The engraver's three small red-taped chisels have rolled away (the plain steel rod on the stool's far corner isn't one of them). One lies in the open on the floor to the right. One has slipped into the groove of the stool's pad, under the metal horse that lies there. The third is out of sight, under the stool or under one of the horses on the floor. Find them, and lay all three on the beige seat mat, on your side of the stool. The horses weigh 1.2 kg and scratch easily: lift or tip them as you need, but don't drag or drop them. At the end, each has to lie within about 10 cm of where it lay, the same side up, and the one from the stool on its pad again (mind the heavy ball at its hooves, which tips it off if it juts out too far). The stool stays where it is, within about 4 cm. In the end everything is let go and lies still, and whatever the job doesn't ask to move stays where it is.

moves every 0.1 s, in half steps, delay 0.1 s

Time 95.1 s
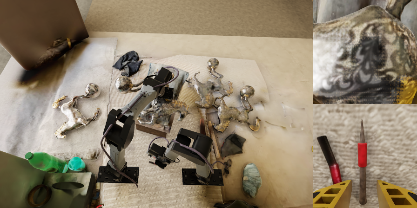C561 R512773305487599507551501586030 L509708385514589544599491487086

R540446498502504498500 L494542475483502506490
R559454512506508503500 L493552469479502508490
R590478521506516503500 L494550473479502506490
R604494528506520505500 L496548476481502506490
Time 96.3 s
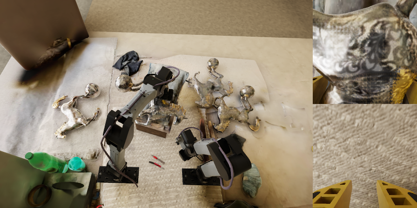C561 R550765314494599510586500551030 L507704380509592539599496487094

R560478546508556503500 L503408494507500491500
R562476548508558503500 L492406477505500492500
R566480546506558503500 L455418466505498492500
R572484541502556502500 L423430463507496493500
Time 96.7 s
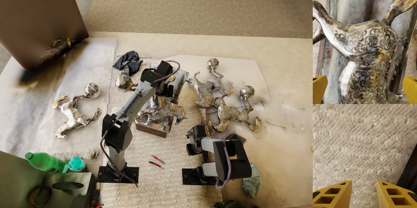C561 R561762320497599513598500520030 L505691377509591541599496486094

R586482550504556502500 L390450455504496496500
R597478559506556503500 L368472449496494500500
R604474574510556501500 L368486447492496501500
R607474582510556501500 L376490446492500499500
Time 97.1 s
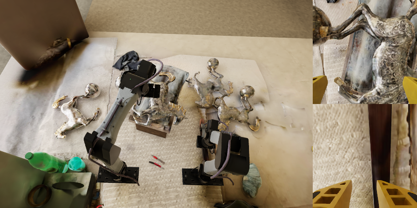C561 R577760328501599515599501487030 L485679368506588548600498492094

R609480583507548495517 L380488447494502499500
R611484581501540490517 L381484445494504497500
R607488580499534488526 L390484451494506497500
R605490582499530486518 L400488456494508495500
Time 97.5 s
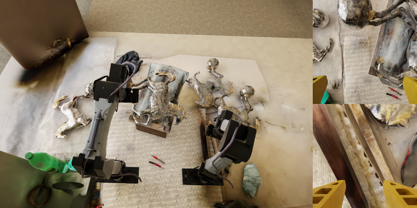C561 R595757343506598517593501463051 L461673358499588548600502498094

R601492582499528486524 L430496471495510493500
R597494579497528488517 L453496484497512492500
R582496564499524490516 L486498499497514490500
R568496551499520490508 L503498506499512488500
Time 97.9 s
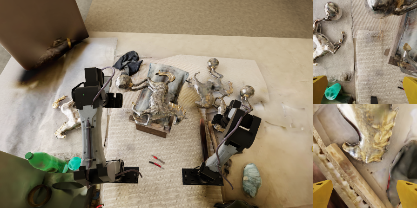C561 R610756358513598515587496452082 L446672350496589546600505499094

R536494527501510492500 L513496513501510488500
R512492517505504494500 L511496515501504488500
R501494506 L509496515501502488500
R501494506 L509496515501502486500
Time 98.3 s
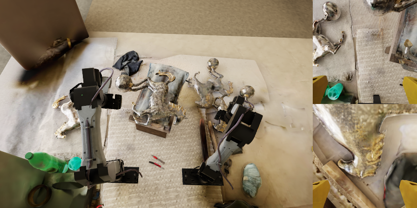C561 R616756362515598515585495448088 L446672350497589545600505496094

R502496504 L509496515501502486500
R502496504 L509496515501502486500
R502496504 L509496515501502488500
R502496504 L509496515501502488500
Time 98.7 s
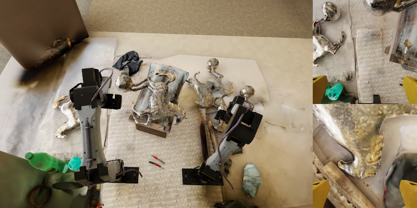C561 R616756363515598515585495448088 L446672350498589545600505495094

R502496504 L509496515501500488500
R500496502 L509496515501500488500
L509496515501500488500
L509496515501500488500
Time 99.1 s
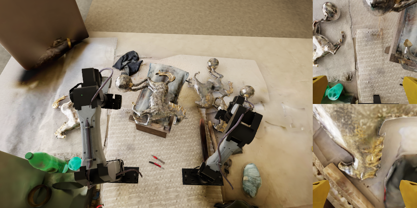C561 R616756363516597516585495447088 L446672350498589545600505495094

L509496515501500488500
R500496498 L507498513501500488500
R500496498 L505502511499500490500
L503504508499500494500
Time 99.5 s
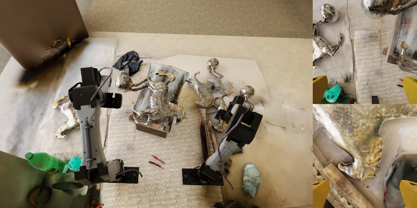C561 R616755363516597516585494447088 L446671351501589546600502495094

L503504506
L501502506
L501502506
L501502506
L501504506
L501504506
